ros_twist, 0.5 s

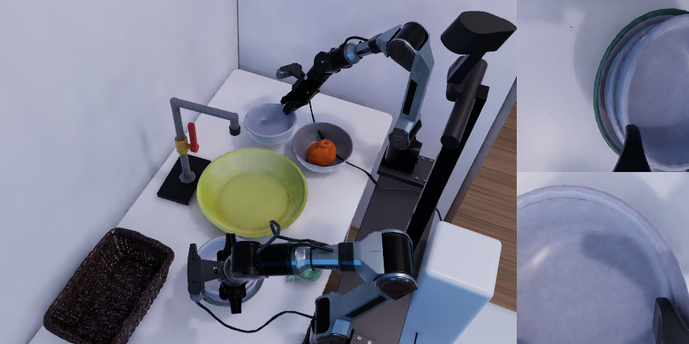R 355 -310 93, 44 15 -89, -35 -88 -32, 7. L 235 323 188, 34 -19 -92, 48 -80 34, 50. Camera -46 754 1186, 27 -57 -78, -90 -43 0

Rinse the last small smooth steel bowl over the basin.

right_twist: {linear: {x: -0.001, y: -0.001, z: 0.026}, angular: {x: 0.00, y: 0.01, z: 0.00}}
right_gripper: {position: 0.000}
left_twist: {linear: {x: 0.000, y: 0.000, z: 0.000}, angular: {x: 0.00, y: 0.00, z: 0.00}}
left_gripper: {position: 0.050}
